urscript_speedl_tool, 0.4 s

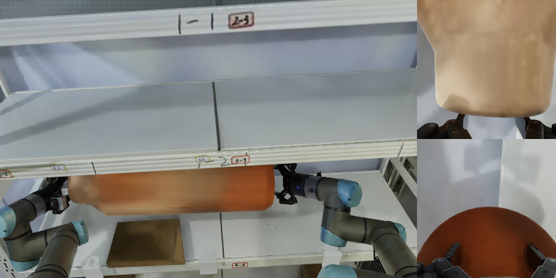R 185 873 874, -62 43 65, -1 83 -56, 88. L -545 859 867, 23 42 88, 3 90 -43, 63. Camera 1032, -3 61 79, 100 5 0

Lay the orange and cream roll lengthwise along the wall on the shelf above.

speedl(in_tool([-0.009, -0.001, -0.011, -0.01, 0.00, 0.02]), a=5) # right
rq_move(0) # right
speedl(in_tool([0.005, -0.003, -0.014, -0.03, 0.00, -0.02]), a=5) # left
rq_move(70) # left
